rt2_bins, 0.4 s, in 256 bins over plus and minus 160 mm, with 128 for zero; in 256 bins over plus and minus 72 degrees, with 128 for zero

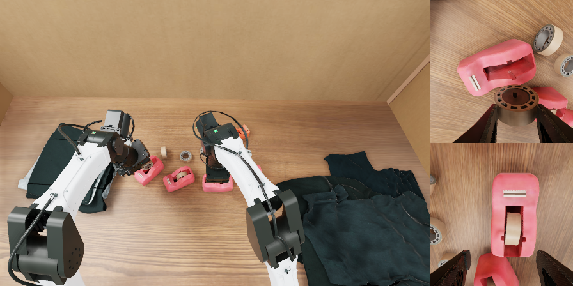R 412 -65 89, 6 3 -100, -100 -4 -6, 60. L 434 165 107, 22 -24 -95, 51 -79 32, 36. Camera 68 -48 889, 49 -1 -87, 0 -100 2

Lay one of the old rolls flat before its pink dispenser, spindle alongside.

0 158 139 128 111 120 186 89 88 132 119 145 138 60 164
